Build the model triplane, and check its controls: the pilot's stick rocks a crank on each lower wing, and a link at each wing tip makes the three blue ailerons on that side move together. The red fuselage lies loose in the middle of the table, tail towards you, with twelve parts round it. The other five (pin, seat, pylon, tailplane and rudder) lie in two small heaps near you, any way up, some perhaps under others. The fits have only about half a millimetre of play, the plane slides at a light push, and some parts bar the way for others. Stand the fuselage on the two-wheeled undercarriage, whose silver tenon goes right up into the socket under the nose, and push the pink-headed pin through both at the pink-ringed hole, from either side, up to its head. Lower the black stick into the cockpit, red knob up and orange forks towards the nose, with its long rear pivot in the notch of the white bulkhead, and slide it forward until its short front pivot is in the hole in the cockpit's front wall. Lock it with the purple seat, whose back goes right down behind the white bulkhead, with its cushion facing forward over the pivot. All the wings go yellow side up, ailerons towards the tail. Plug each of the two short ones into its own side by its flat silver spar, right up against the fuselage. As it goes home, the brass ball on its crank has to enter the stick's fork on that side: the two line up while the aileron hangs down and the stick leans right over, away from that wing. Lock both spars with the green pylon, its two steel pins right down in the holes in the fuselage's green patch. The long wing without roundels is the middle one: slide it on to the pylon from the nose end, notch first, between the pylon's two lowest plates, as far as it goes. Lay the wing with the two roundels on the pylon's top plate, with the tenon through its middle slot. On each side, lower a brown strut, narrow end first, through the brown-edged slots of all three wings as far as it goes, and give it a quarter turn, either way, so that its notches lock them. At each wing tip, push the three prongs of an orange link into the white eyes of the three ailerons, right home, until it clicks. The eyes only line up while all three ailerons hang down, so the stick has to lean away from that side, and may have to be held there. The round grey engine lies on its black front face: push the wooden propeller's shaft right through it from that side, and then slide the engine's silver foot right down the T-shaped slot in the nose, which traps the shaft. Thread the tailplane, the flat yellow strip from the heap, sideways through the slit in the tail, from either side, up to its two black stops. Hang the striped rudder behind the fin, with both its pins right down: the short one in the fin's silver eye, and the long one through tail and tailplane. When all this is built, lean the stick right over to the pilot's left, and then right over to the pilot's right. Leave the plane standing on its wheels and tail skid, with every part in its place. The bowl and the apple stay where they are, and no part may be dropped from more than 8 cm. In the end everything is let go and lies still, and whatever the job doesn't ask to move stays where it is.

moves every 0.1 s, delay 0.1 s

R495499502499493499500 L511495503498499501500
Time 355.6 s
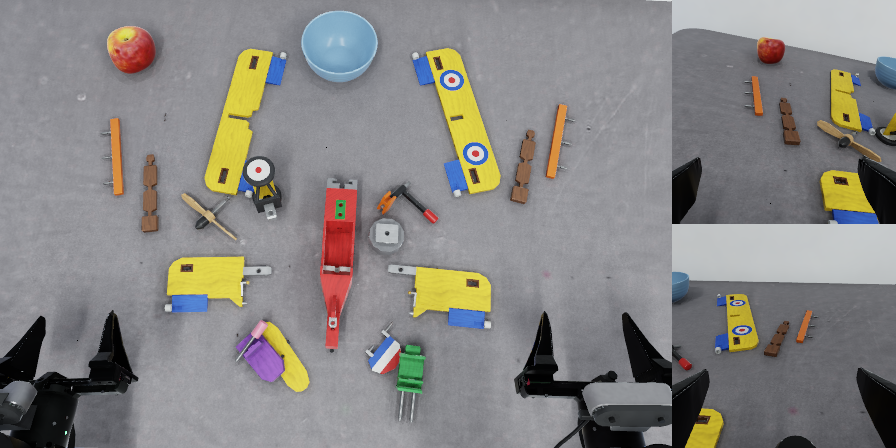C571 R575658276503520598600499497092 L423663276501524597598482503092

R490497504498486499500 L523489505496498501500
R485493505498482499500 L526483510495495501469
R484490504500482498500 L525481513496492501469
R486491503500485498500 L523484513497493501481
R487492503500486499500 L524486516496493500500
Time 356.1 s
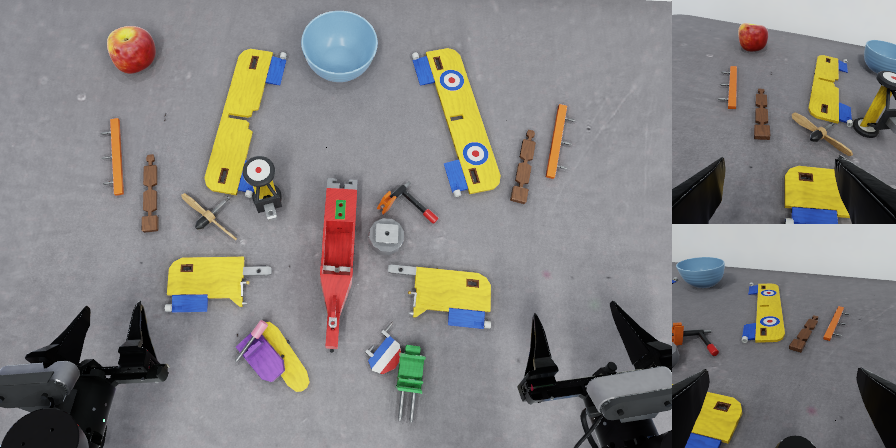C571 R571658277483526595598498518092 L437659279499534594599486506062

R488493504500486499500 L527488519495494500500
R489493504500486499500 L530490521494494500500
R492493502501490499500 L519494514497495500500
R491493502501490498500 L518497515496496501500
R491494502500488498500 L523498520494496502500
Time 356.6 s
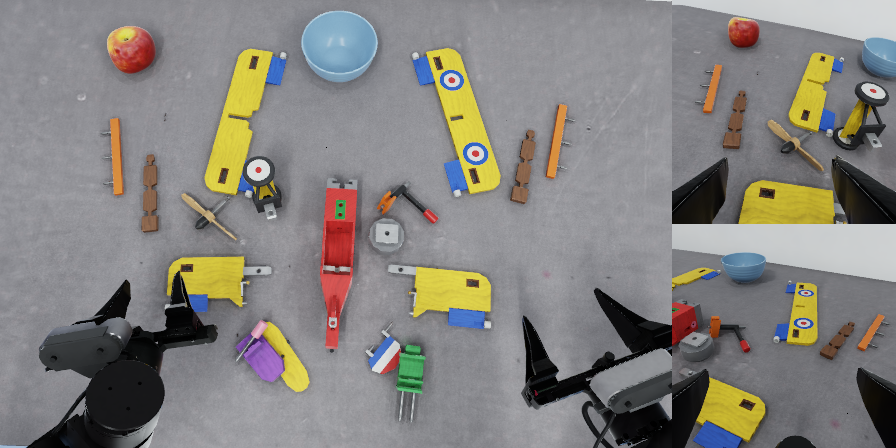C571 R567656279467529590594498535092 L448655287493541591598488513061

R490494503500487499500 L530498524493496502500
R492495502501490499500 L519501515495496502500
R492495502500490499500 L517503516494496502500
R491494502500489499500 L521503522493496502500
R489495502499487499500 L526504526492496502500
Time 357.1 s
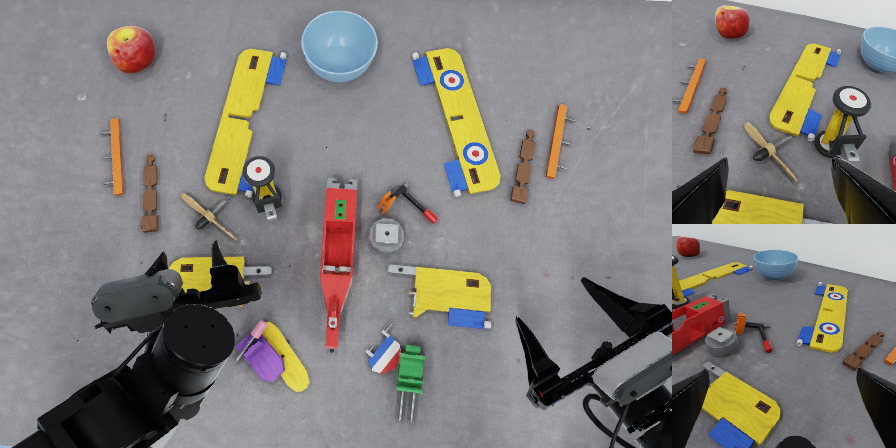C571 R563655280453531583586498550092 L460654297488550586598491519061

R492497500499490499500 L517506516494497502500
R492497500499490499500 L515509518494497502500
R491497501499488499500 L519510525493497503500
R490496502498487499500 L522512529492497502500
R492497500499491500500 L514510518494497502500
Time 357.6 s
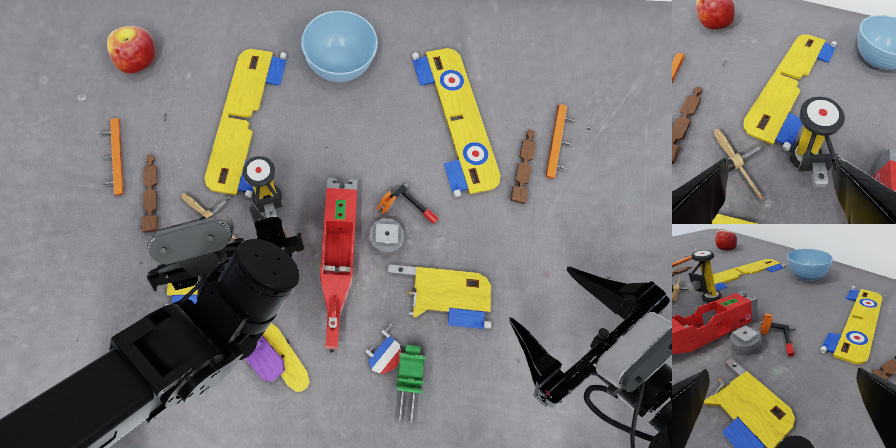C571 R560653281440534573577498564092 L470656308483558580597495524061

R492498499499491500500 L510511516495498502500
R492498500499491500500 L509512519495498502500
R492497500499491500500 L509513519495498502500
R493497499499492500500 L508513515496498502500
R494498499499493501500 L506511512496498502500
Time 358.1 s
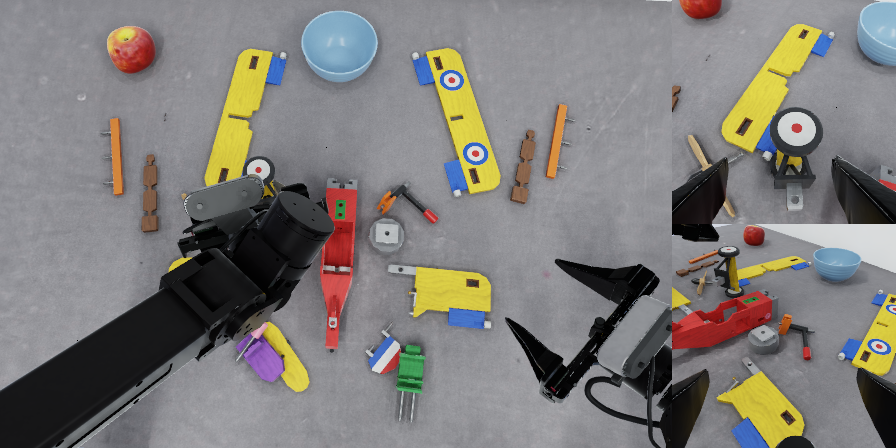C571 R558653282433536565569498572092 L474659316480562576596498527061

R494499498499495501500 L505509511497499502500
R495498498499495501500 L504509509497499502500
R496498499500496501500 L503508506497499502500
R494498499499493501500 L501507503
R492497500498491500500 L500506501
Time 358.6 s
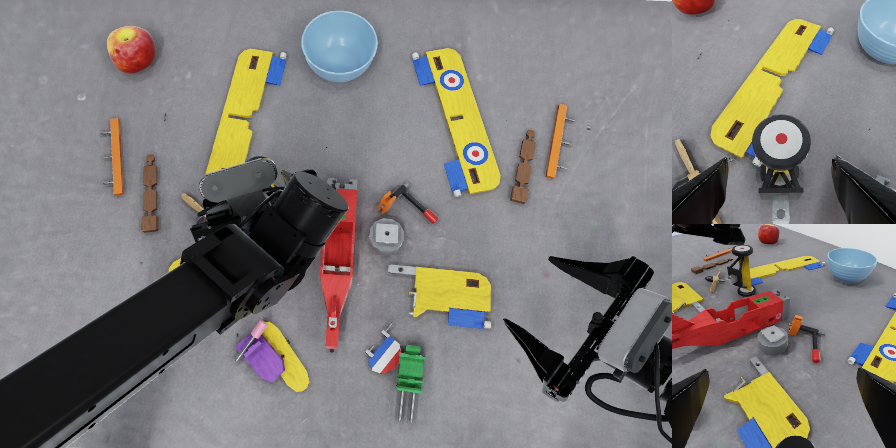C571 R557653282429537560564499577092 L476660319479564574596499528061

R490496500498488500500 L501506501
R490497499498489501500 L501506501
R493498498499493501500 L501506501
R496499497500497501500 L500505501
R497498498 L500502501
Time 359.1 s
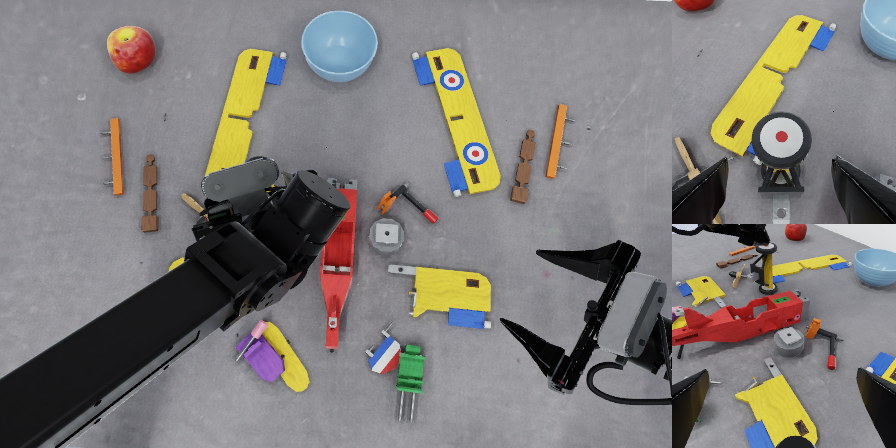C571 R554652283423539551555499583092 L476662319478565573596500529061

R497498498
R497499498
R497499498
R498499499
hold
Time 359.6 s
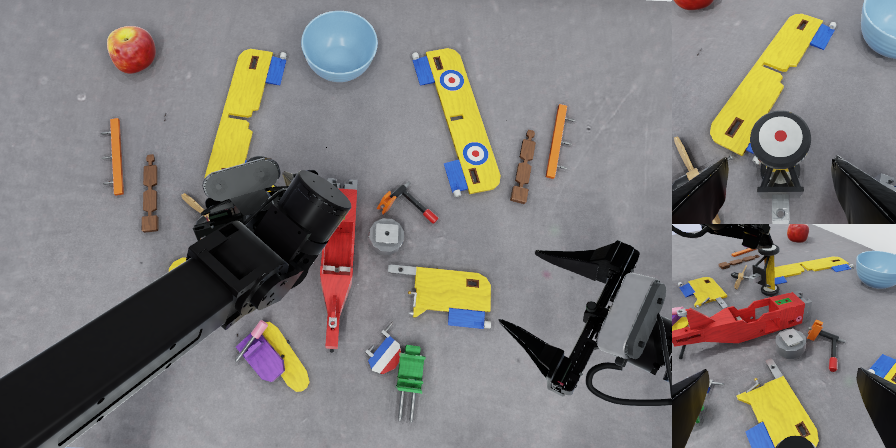C571 R554652283423538550554499584092 L476662319478565573596500529061

hold
hold
L498505507
L497511513
L497513516
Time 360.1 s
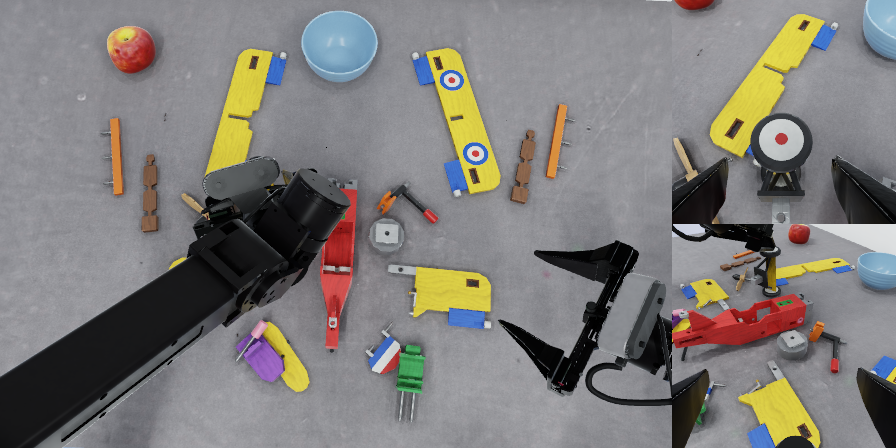C571 R554651283422538550554500584092 L475664321476565573595501530061

L499512515
L500509513
L501508511501502499500
L502505506
L502502503
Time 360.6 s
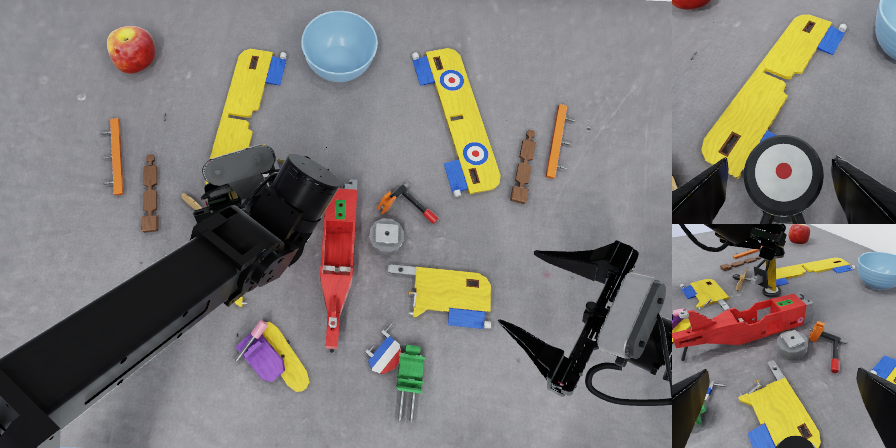C571 R554651283422538550554500584092 L474668327477564574595500530061

L502502500499501499472
L502502500499501499472
L502502499499501500483
L502502499499501500489
L502502499499501499489
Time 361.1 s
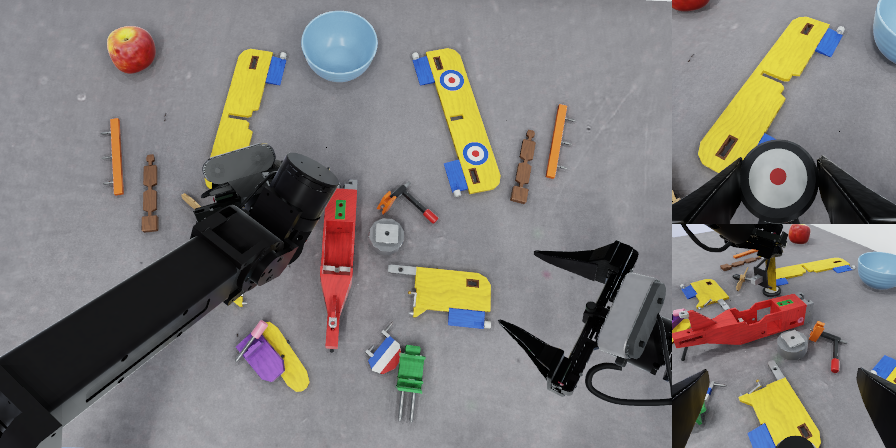C571 R554652283422538550554500584092 L474668327477564574595500530044

L501502499499501499489
L502495499
L502489499
L500481500
L499475501
L499483500
L498493499
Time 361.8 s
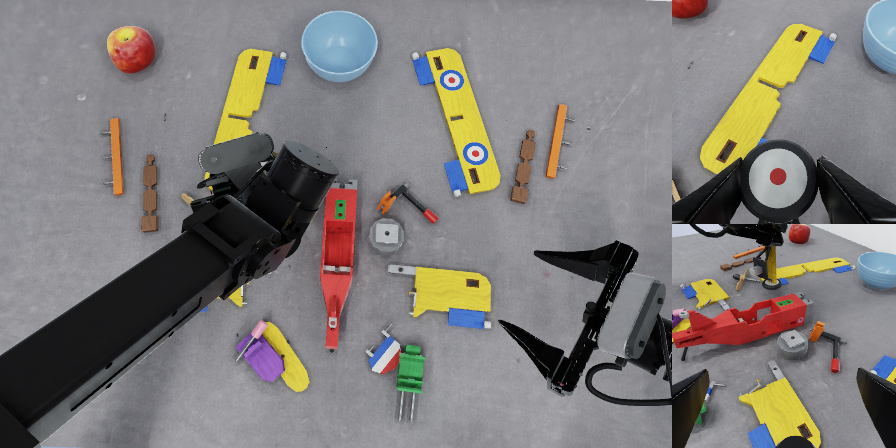C571 R554652283422538550554500584092 L474661327479565573596499529044

L498499499
L499498500
L499498500
L499498500
L499498500
L499498500
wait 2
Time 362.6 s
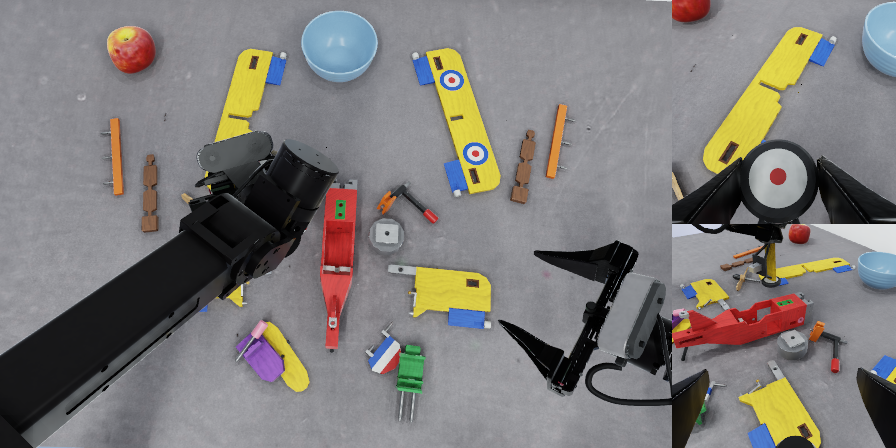C571 R554652283422538550554500584092 L474661327478565573596499529044

hold
hold
L498497499496496494490
L496494498492492487490
L495494498489489481490
L494498496486487478490
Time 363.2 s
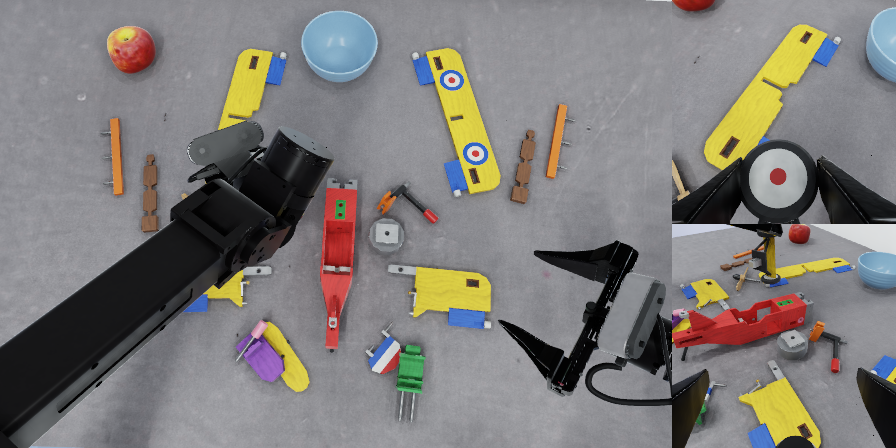C571 R554652283422538550554500584092 L473658327481572567592490537044

R489497505497506499500 L494503494484486475490
R478493511494512498500 L494506494483485474490
R471493521491521495500 L495509494482485473490
R468496526488527495500 L496512494482485473490
R465503528487531495468 L497514494483485473490
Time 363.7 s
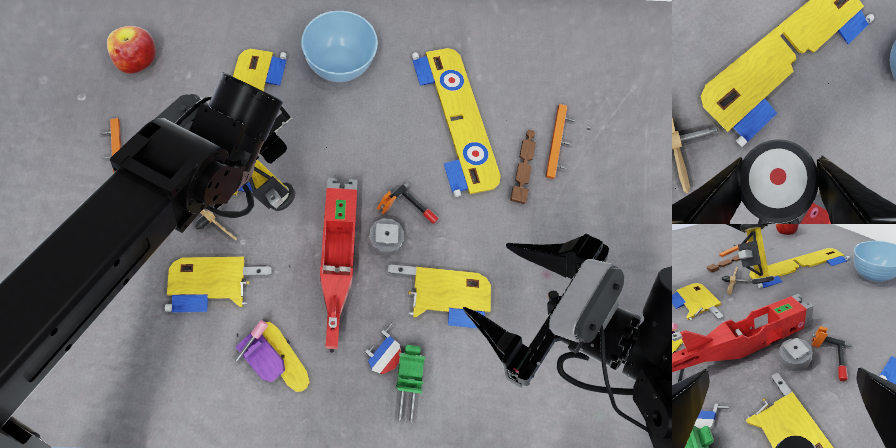C571 R540650287434549557567505574092 L469660326501590544572469562044

R465506530488532495468 L498514494483485474490
R466512530488532494481 L498515495483485473490
R466514530489532494500 L498516495483485473490
R467519527490531495500 L498519495484485473490
R468522525490530495500 L499521496484486473490
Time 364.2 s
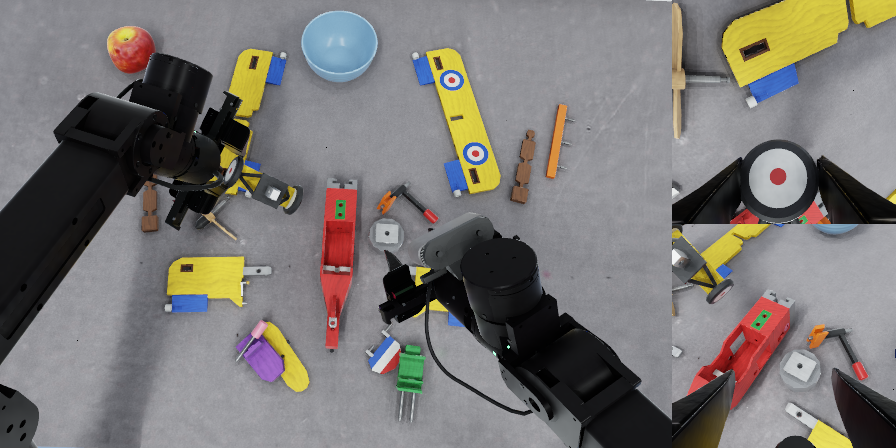C571 R520657299467568566592508538061 L466668324530592524539465585044

R470527523490528494500 L499524497484486473490
R472530521491527494500 L499526498485486473490
R480529517493522495500 L500523498487488477490
R486525513495518496500 L501518499490490481490
R492517510497513497500 L502511500494494486490
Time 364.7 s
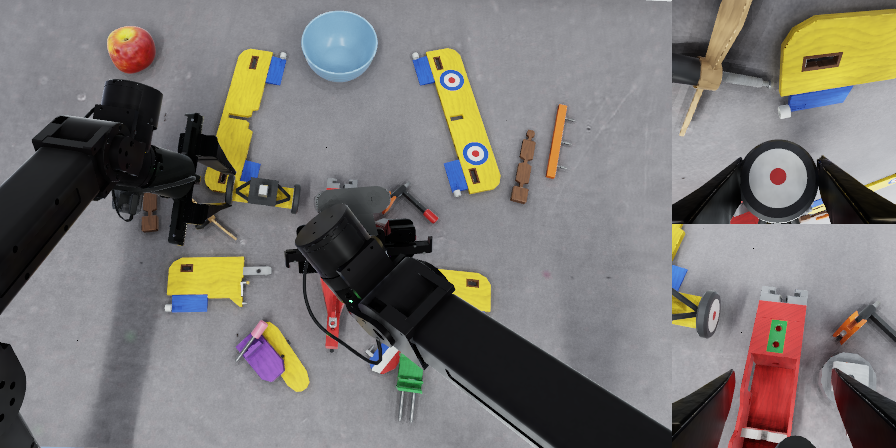C571 R505671307495580560600504504061 L464680323556581514509477597044

R495512508498510497500 L502508500495496490490
R499507506500507497500 L502505500497497493490
R501505505501505497500 L502503499497498494490
R502503504501503497500 L502501499498499495490
R503501504502502498500 L502499498499500497490
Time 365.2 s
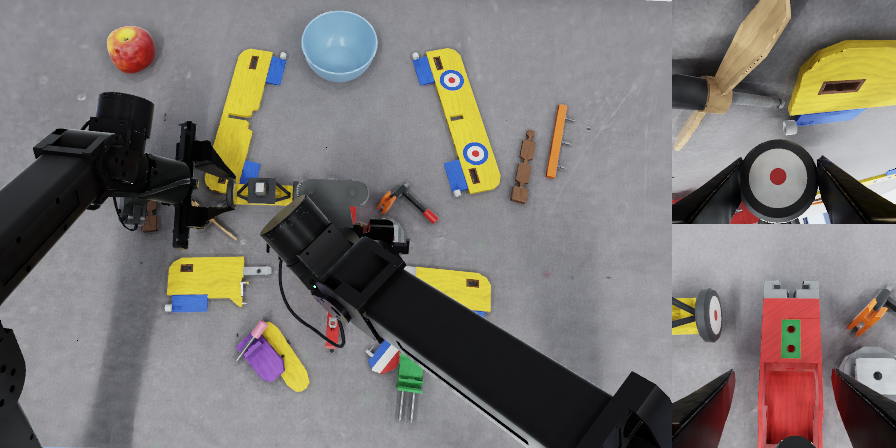C571 R502675309501582558600502495061 L464683323562577514502481598044

R504500503502502498500 L502499498
R504500503502502498500 L502499498
R504500503502502498500 L502499499
R504500503502502498500 L502499499
R503501503
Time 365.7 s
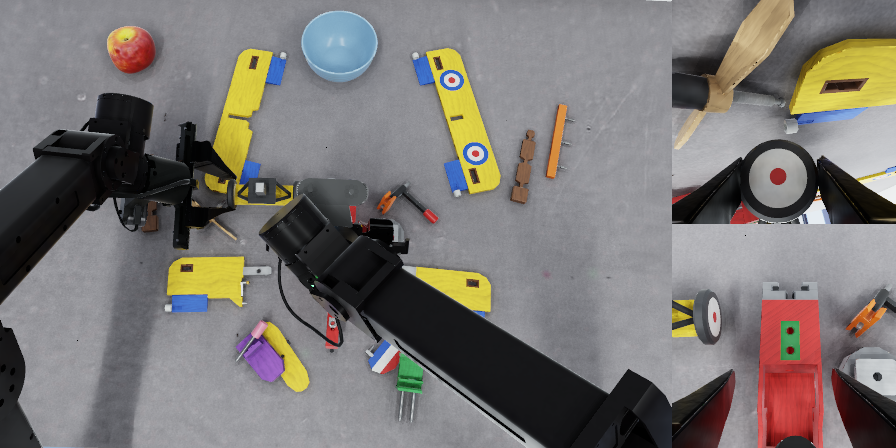C571 R502675309502581558600502494061 L465683323563576513502481598044

R502501502
hold
hold
hold
R500507505
R500515509
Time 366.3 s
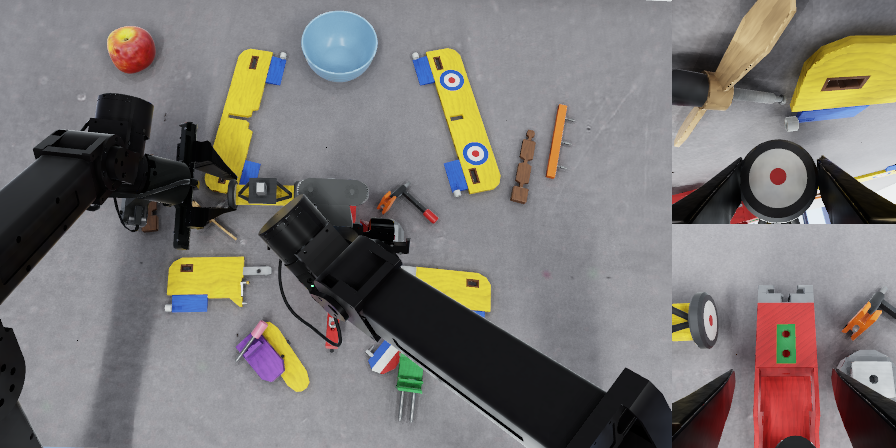C571 R503675310503581559600501493061 L465683323564576513502481598044

R500518511499499499500
R499517511
R498513510
R498510509
R498505505
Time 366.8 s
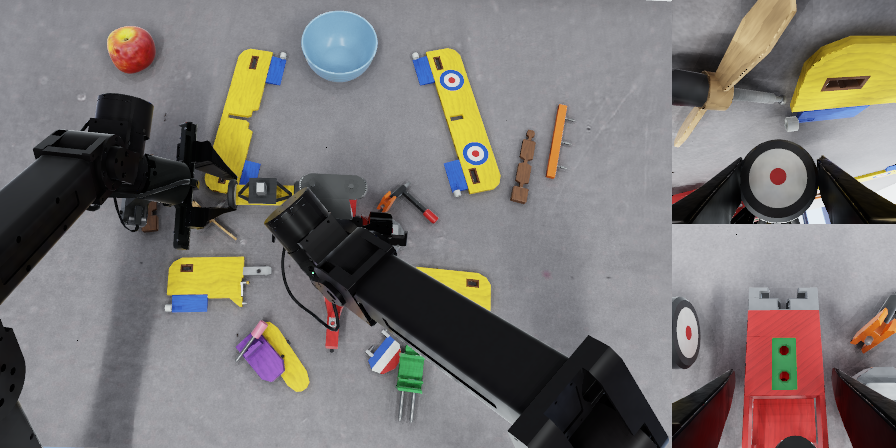C571 R503683315505581558600499493061 L465683323564576513502481598044

R497502502
R497500500500499501471
R498500499500499501471
R498501499500499500484
R498501499499499500489
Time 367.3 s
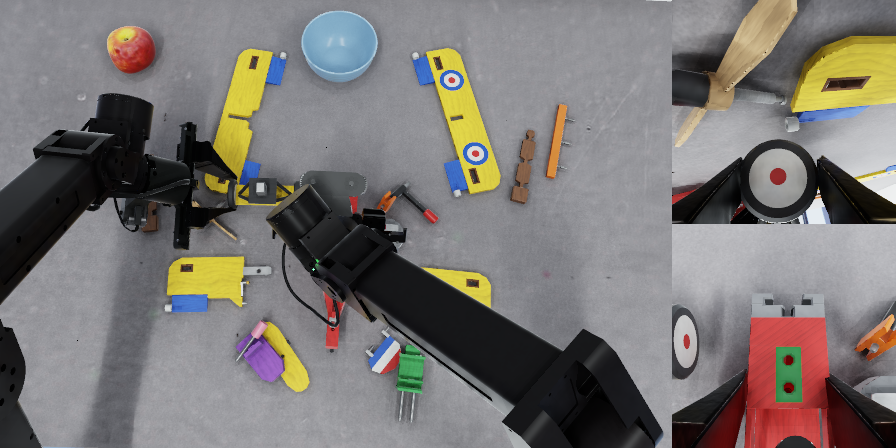C571 R503683315504581559600500493044 L465683323564576513502481598044

R499501499499499500489
R499501499499499500489
R499492499
R499483499
R500471499
R500461501
R500470501
